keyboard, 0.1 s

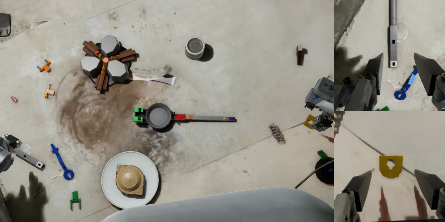R 455 1152 219, 0 100 0, 52 0 86, 59. L -428 1079 106, -15 98 9, 50 0 87, 40. Camera 1204, 0 98 20, 100 0 0

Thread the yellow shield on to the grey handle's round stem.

L> d1 f8 s1
